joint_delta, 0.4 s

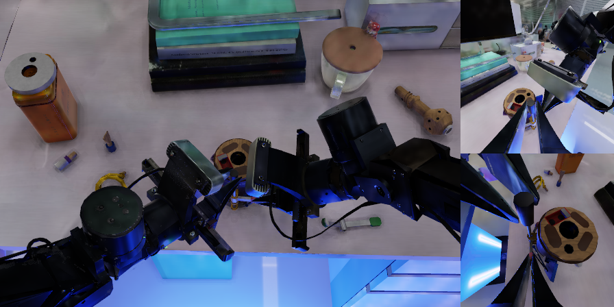R joints 31 91 50 -15 -35 -44, 265 -39 66, 10 71 -70, 99 -10 4, 4. L joints -46 82 25 45 0 2, 264 8 137, 64 -74 -23, -75 -66 2, 10. Camera 6 3 682, 48 1 -88, 0 -100 -1

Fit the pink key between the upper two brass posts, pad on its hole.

R500500500500500500496 L502508497508503500493
